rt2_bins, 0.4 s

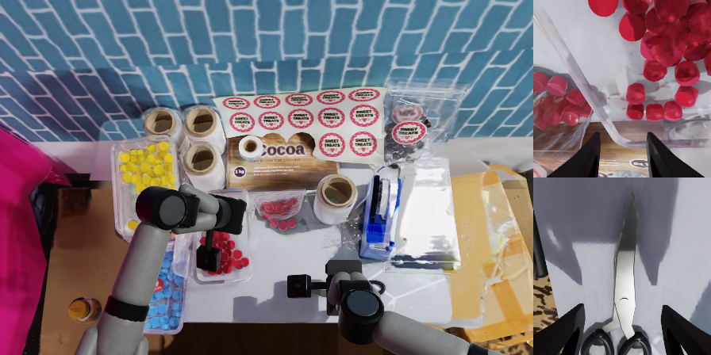R 383 -112 31, 0 0 -100, 100 -1 0, 53. L 538 111 80, 25 -21 -94, 25 96 -15, 32. Camera 280 5 978, 35 4 -93, 0 -100 -4

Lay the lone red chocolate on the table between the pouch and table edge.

0 125 122 148 128 128 128 102 134 128 118 128 127 129 165
